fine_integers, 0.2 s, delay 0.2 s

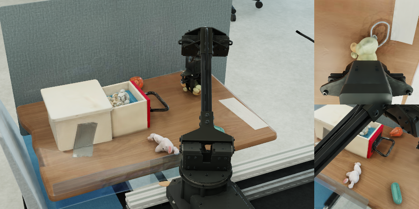R 439 -177 26, 0 0 -100, 20 -98 0, 25. Camera -651 341 725, 79 -29 -53, -34 -94 1
43866,-17726,2561,31247,3131,45,2526

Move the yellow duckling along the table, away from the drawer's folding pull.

43909,-17800,1591,31251,3038,42,5074
